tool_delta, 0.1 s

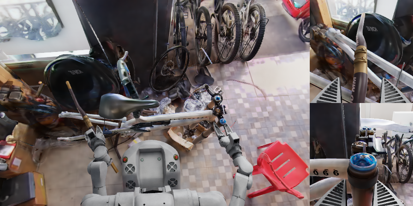R 428 1307 455, -19 37 91, 98 2 20, 51. L -395 1363 422, -41 65 64, 83 -2 56, 74. Camera 2434, 1 91 42, 100 -1 0

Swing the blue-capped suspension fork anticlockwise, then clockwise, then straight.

R498487499495500503499 L500500500500500500499
